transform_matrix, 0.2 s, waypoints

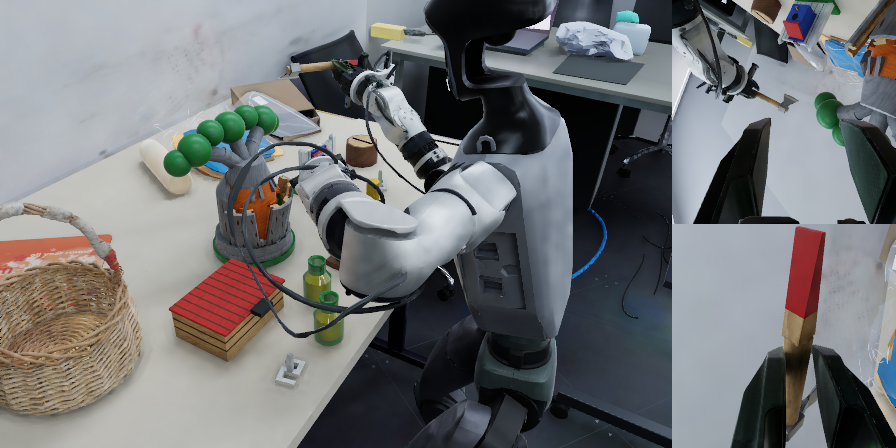R 410 -305 249, 89 -44 15, 13 -8 -99, 14. L 237 48 215, 46 -82 -34, 69 57 -44, 38. Camera -125 688 609, 39 -74 -55, -88 -47 1
right matrix: -0.447 0.127 0.885 0.410 -0.894 -0.079 -0.440 -0.305 0.014 -0.989 0.149 0.249; gripper: 0.014
left matrix: -0.553 0.695 0.461 0.237 0.036 0.572 -0.819 0.048 -0.833 -0.436 -0.341 0.215; gripper: 0.038

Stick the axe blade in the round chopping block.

right matrix: -0.655 0.010 0.756 0.401 -0.751 0.107 -0.652 -0.338 -0.087 -0.994 -0.063 0.224; gripper: 0.000
left matrix: -0.553 0.695 0.461 0.237 0.036 0.572 -0.819 0.047 -0.833 -0.436 -0.341 0.215; gripper: 0.040
